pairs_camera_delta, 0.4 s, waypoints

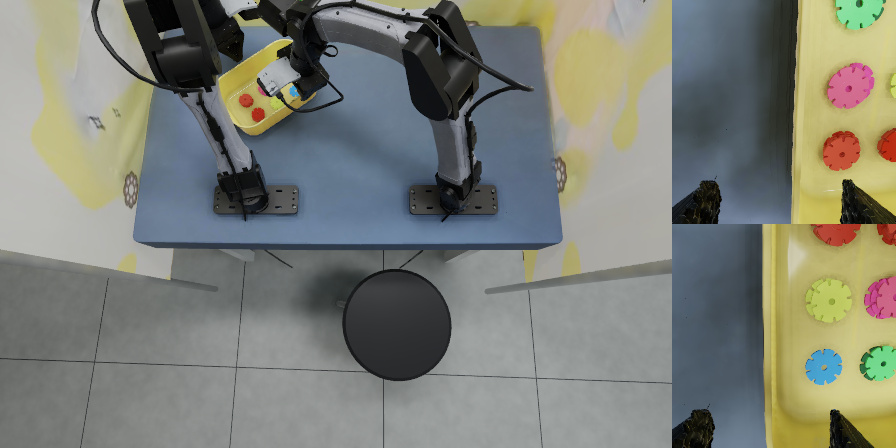R -84 -309 844, -21 18 96, -59 -81 2, 53. L -244 -409 877, 17 31 93, 58 73 -35, 55. Camera 852, -4 -22 -97

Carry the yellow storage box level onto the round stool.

R: position x=-12 y=+16 z=+49 rotation rx=-1.8 ry=+0.0 rz=-0.6 grip=-1 | L: position x=+10 y=+23 z=+44 rotation rx=-1.6 ry=+0.4 rz=-0.3 grip=-1
